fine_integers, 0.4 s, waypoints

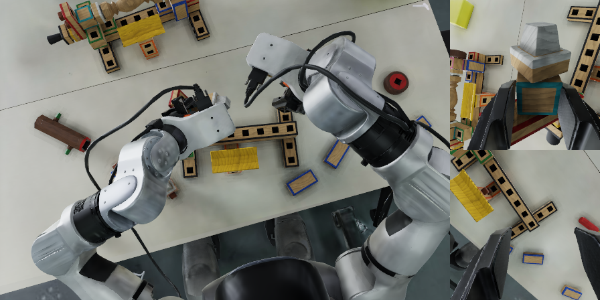R 313 -104 266, 23 16 -96, 76 -65 8, 50. L 321 28 229, 51 -49 -71, -86 -21 -47, 31. Camera 146 32 834, 16 -4 -99, -22 -98 0
31329,-10389,26573,-27714,-13010,-4403,5004,32050,2830,22870,21204,-19659,11880,3116

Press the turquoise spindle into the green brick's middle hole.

31294,-10296,26571,-27670,-13030,-4385,5058,32388,6974,20853,21607,-22145,5199,0
